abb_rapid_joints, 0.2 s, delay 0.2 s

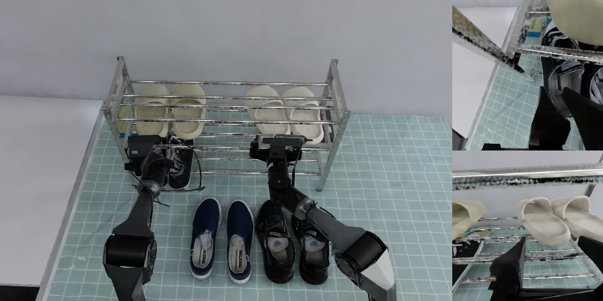R joints 39 119 -96 -88 38 100, 527 -29 243, 96 -2 -27, -2 -100 0, 99. L joints -4 101 -83 29 46 -28, 464 362 169, 51 33 -80, 24 -94 -24, 34. Camera -191 85 1126, 60 3 -80, 4 -100 0
T_ROB_R: MoveAbsJ [39.4,119.3,-96.4,-87.8,38.3,99.8], vmax, fine, tool0;
T_ROB_R: g_MoveTo 98.7;
T_ROB_L: MoveAbsJ [-4.0,101.4,-82.6,28.8,46.5,-27.5], vmax, fine, tool0;
T_ROB_L: g_MoveTo 34.4;

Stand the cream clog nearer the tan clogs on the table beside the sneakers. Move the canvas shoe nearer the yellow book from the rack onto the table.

T_ROB_R: MoveAbsJ [37.9,126.1,-105.1,-86.2,39.3,96.4], vmax, fine, tool0;
T_ROB_R: g_MoveTo 99.6;
T_ROB_L: MoveAbsJ [-2.0,108.1,-85.0,28.8,42.7,-27.3], vmax, fine, tool0;
T_ROB_L: g_MoveTo 29.9;
